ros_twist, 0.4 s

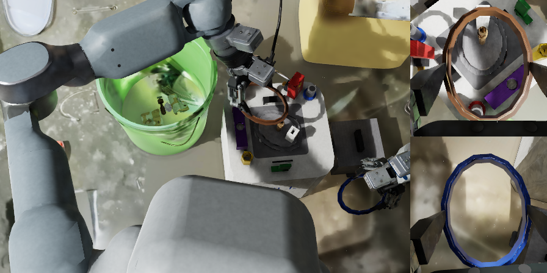R 329 -328 211, -23 30 -92, 82 57 -1, 85. L 467 -41 363, -21 -47 -86, -91 42 0, 86. Camera -5 9 1450, 32 5 -95, 16 -99 0

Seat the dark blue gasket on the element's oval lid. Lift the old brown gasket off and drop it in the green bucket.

right_twist: {linear: {x: 0.031, y: 0.002, z: 0.104}, angular: {x: 0.00, y: -0.01, z: 0.00}}
right_gripper: {position: 0.044}
left_twist: {linear: {x: 0.029, y: 0.114, z: 0.002}, angular: {x: 0.00, y: -0.02, z: 0.01}}
left_gripper: {position: 0.045}
